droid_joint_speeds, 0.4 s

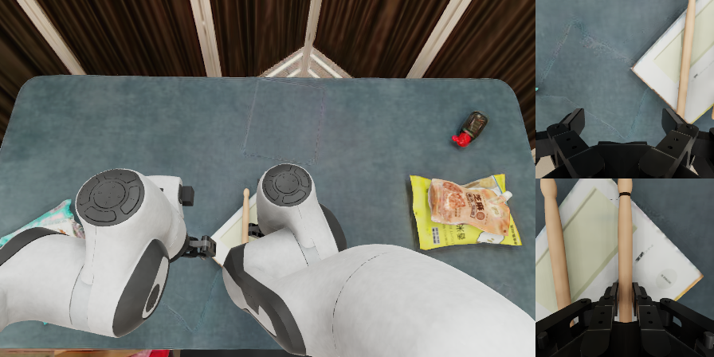R joints 39 9 -10 -148 4 156 -22, 390 -37 65, 0 0 -100, 5 -100 0, 15. L joints -2 -27 -18 -164 -12 138 -56, 325 150 170, 0 0 -100, 5 -100 0, 85. Camera 212 -16 858, 37 1 -93, 5 -100 1

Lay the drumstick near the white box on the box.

[0.01, -0.01, 0.00, 0.00, -0.01, -0.01, 0.01, 0.34, 0.00, 0.00, 0.00, 0.00, 0.00, 0.00, 0.00, 0.00]
